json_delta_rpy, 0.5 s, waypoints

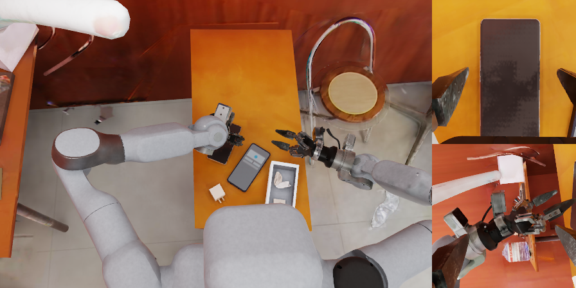R 450 -135 160, 40 91 0, 0 0 -100, 87. L 512 14 44, 37 -18 -91, -43 -90 0, 87. Camera -11 52 1273, 37 0 -93, -3 -100 -1

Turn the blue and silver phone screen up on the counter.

{"right": {"position": {"x": 0.0, "y": 0.3, "z": 0.1}, "grip": 1.00}, "left": {"position": {"x": 3.1, "y": 0.5, "z": 50.0}, "rotation": {"roll": -0.1, "pitch": -0.7, "yaw": 0.0}, "grip": 1.00}}
